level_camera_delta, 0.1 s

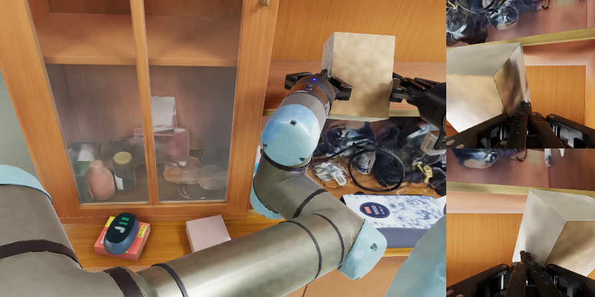R 366 325 673, -29 12 95, -96 -4 -29, 0. L 226 331 682, 38 13 92, -93 5 38, 0. Camera 816, 4 62 79, 100 -6 0

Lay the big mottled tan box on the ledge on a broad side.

R493511465491499500500 L497511463492500500501
